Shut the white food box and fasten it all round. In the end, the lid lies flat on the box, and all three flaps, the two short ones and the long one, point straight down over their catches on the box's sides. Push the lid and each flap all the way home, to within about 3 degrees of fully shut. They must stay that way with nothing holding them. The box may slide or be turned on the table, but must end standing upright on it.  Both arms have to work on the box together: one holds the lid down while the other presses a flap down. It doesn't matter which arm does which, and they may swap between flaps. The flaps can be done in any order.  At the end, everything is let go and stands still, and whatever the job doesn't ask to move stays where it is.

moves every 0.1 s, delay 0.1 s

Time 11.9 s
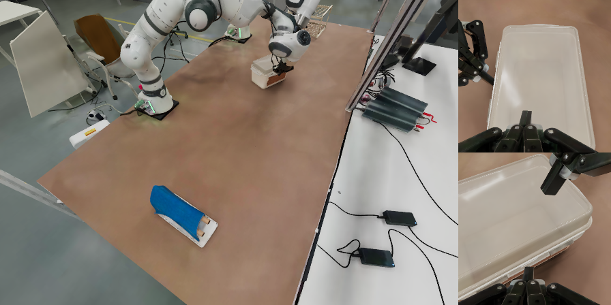C554 R573672526495582557599499510001e466569481 L576659549456585470443499582000e560542662

R493500509 L500510501
R493500509 L500510501
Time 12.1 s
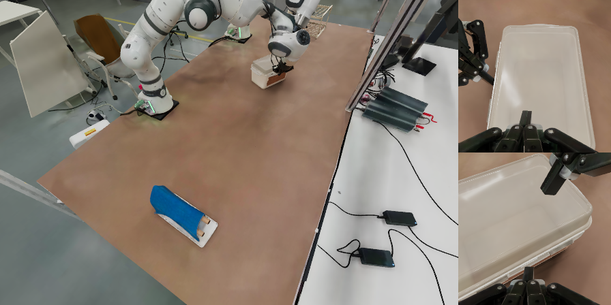C554 R573672526496583556599499510001e466569481 L576659549456585470443499582000e560542662

R493500509 L500510501
R494500508 L500510501
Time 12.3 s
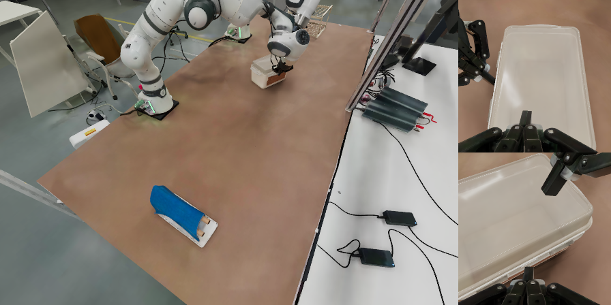C554 R572672526496583556599499510000e466568481 L576659548456585470443499582000e560542662

R495500508 L500510501
R495500508 L500510501
R495500508 L500510501
R495500508 L500510501
R495500508 L500510501
R496498501501502501500 L500510501
R497496493501505501500 L500510501
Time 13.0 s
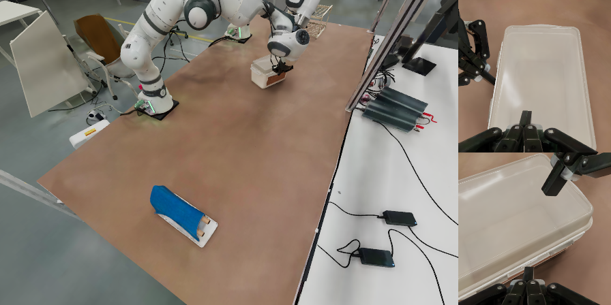C554 R572672526496582556600499509000e466568481 L576659548456585470443499582000e560542662

R490492482500511501500 L500510501
R484489473499515501500 L500510501
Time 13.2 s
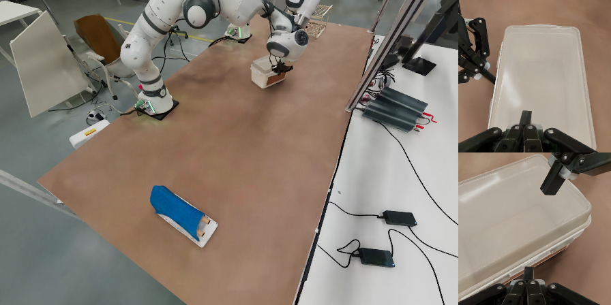C554 R572670523499582557600500502000e463564480 L576659548456585470443499582000e560542662

R473488476499515500500 L500510501
R469489482499513500500 L500510501
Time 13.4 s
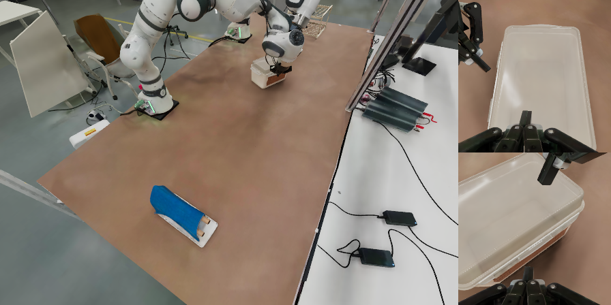C554 R567668517505583556600500491000e459556479 L576659548456585470443499582000e560542662

R469492485499512500500 L500510501
R469491485499513500500 L500510501
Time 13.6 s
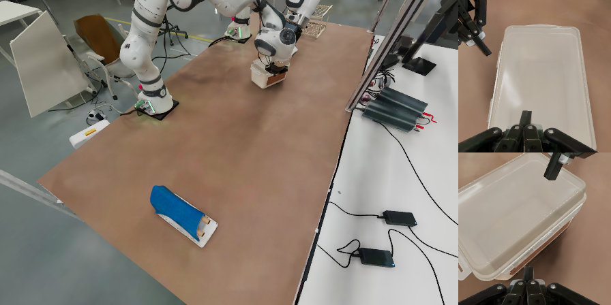C554 R562666515509583555599500484000e454550478 L576659548456585470443499582000e560542662

R468491486499514500500 L500510501
R471492490499512499500 L500510501
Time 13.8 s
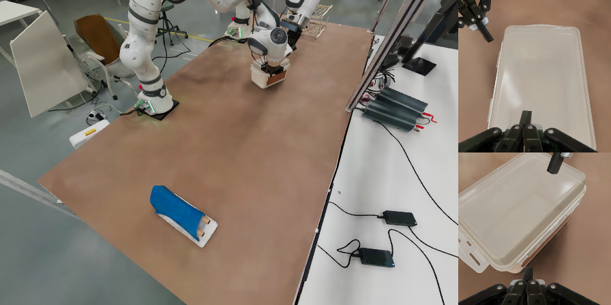C554 R555664511515583553596500472000e447543478 L576659548456585470443499582000e560542662

R471495501499512500500 L500510501
R469497508499514500500 L500510501
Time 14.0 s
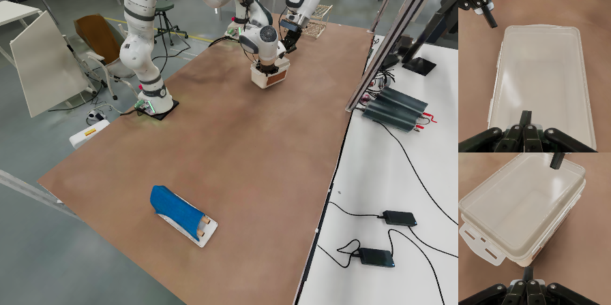C554 R550663510519583552594500466000e442539479 L576659548456585470443499582000e560542662

R477499508499510500500 L500510501
R480499514499509499500 L500510501
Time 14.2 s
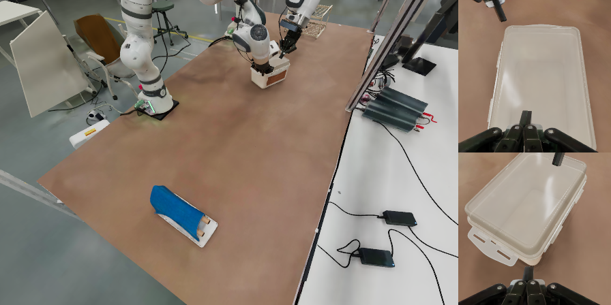C554 R543662513524584548590499456000e437535480 L576659548456585470443499582000e560542662

R482502519500511500500 L500510501
R478504522499510500500 L500510501
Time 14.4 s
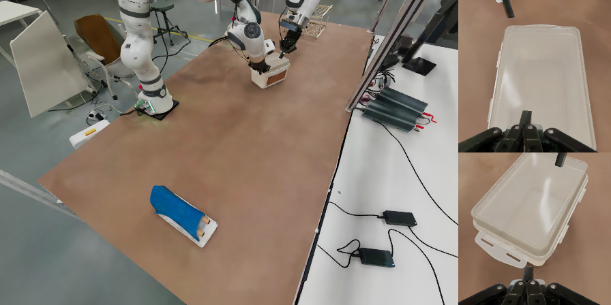C554 R541663516528584547586500449000e434533482 L576659548456585470443499582000e560542662

R478505524499511500500 L500510501
R485507519500512500500 L500510501
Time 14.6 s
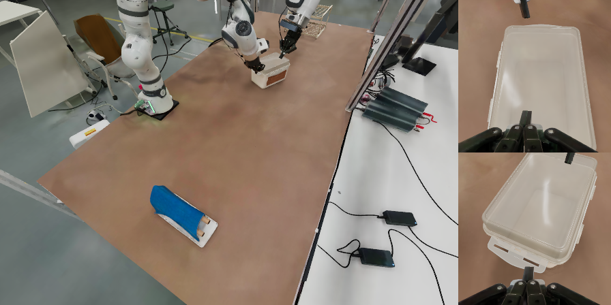C554 R537663520530584545583500445000e432532484 L576659548456585470443499582000e560542662

R488509512499508500500 L500510501
R496511510499506500500 L500510501
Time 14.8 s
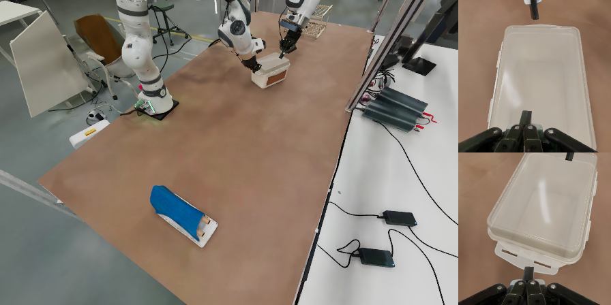C554 R533666524534585541578499438000e431532486 L576659548456585470443499582000e560542662

R503512504500507500500 L500510501
R503514503500506500500 L500510501
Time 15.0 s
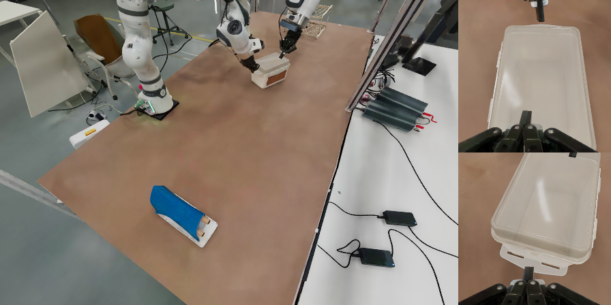C554 R533667525535585540576500435000e432533486 L576659548456585470443499582000e560542662

R504509506 L500510501
R508503506 L500510501
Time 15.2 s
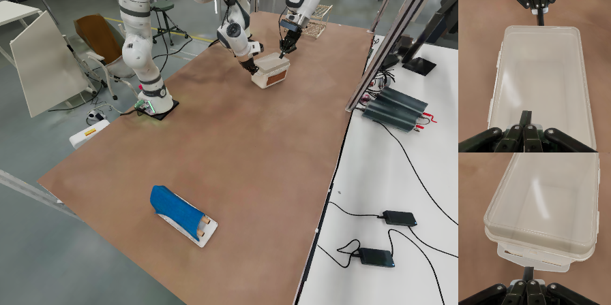C554 R533670526536585539573500432000e434534487 L576659548456585470443499582000e560542662

R508504504 L500510501
R504504502 L500510501
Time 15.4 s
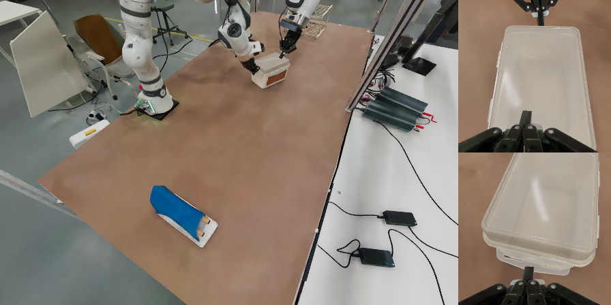C554 R535671527536585539573500432000e436535488 L576659548456585470443499582000e560542662

R504501503 L500510501
R505500504 L500510501
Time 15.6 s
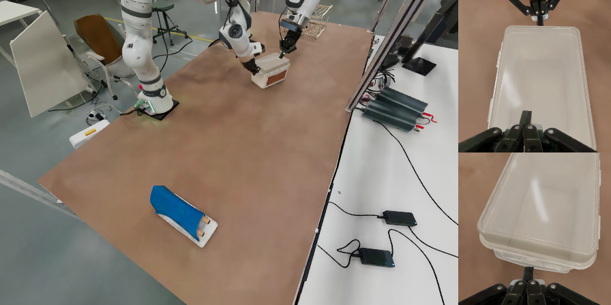C554 R536671527536585539573500432000e437536488 L576659548456585470443499582000e560542662

R507500505 L500510501
R507501504 L500510501
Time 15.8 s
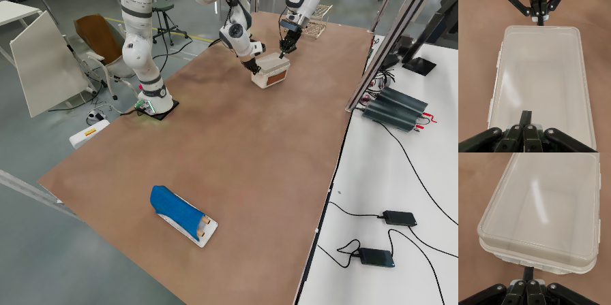C554 R536672528536585539573500432000e437536488 L576659548456585470443499582000e560542662

R506499504 L500510501
R506498504 L500510501
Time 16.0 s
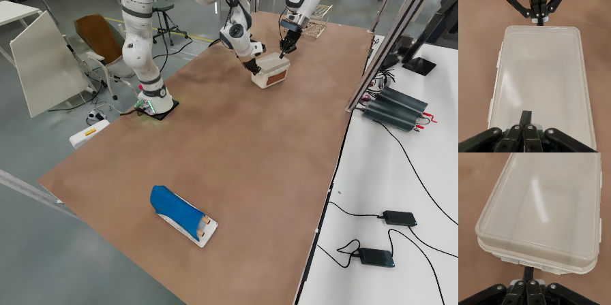C554 R536672528536585538573500432000e437536488 L576659548456585470443499582000e560542662

R506498504 L500510501
R506498504 L500510501
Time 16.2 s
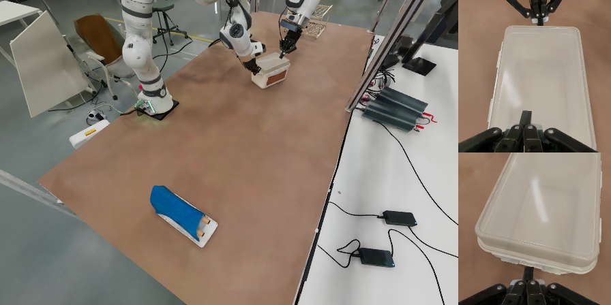C554 R536672528536585538573500432000e437536488 L576659548456585470443499582000e560542662

R506498504 L500510501
R506498504 L500510501
R506498504 L500510501
R506498504 L500510501
R500496500 L500505501500501499500
R494493496 L499499501
R492479495 L501492503500502499500
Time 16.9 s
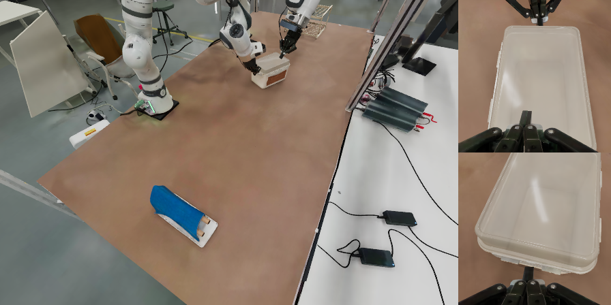C554 R536672527536585538573500432000e437536488 L576659548456585470444500583000e560542662

R491467496 L502486505
R496474499 L502488504
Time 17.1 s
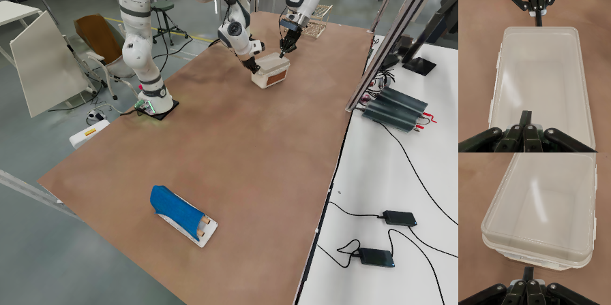C554 R535664526537584539573499432000e431533487 L576656549456585471445500583000e559541663

R502479502 L507496508
R510479505 L512502513501501500500
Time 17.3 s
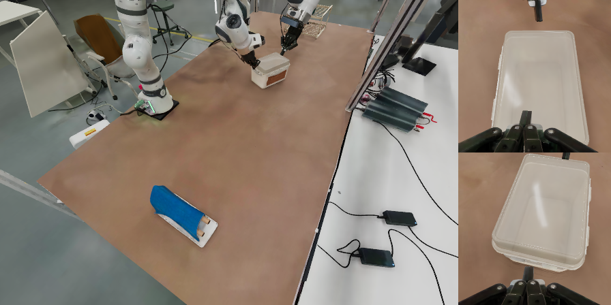C554 R534661526537584539573499432000e428531487 L577654550456585471445500583000e559540664

R510478505 L512500512
R515487509 L512499513
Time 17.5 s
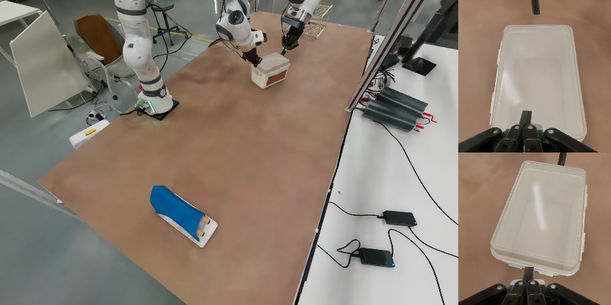C554 R538654528537584539573499432000e427530486 L581655553455585471445500584000e560540665

R524499510 L512501513
R528499512 L513503514
